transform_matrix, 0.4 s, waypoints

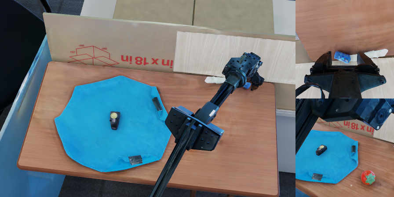R 441 -227 46, 28 -8 -96, 15 99 -4, 49. Camera -196 -40 965, 52 6 -85, 12 -99 0
matrix: -0.948 0.149 0.281 0.441 0.132 0.988 -0.077 -0.227 -0.290 -0.035 -0.957 0.046; gripper: 0.049

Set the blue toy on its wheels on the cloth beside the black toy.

matrix: -0.928 -0.310 0.205 0.444 -0.334 0.938 -0.095 -0.238 -0.163 -0.157 -0.974 0.046; gripper: 0.050
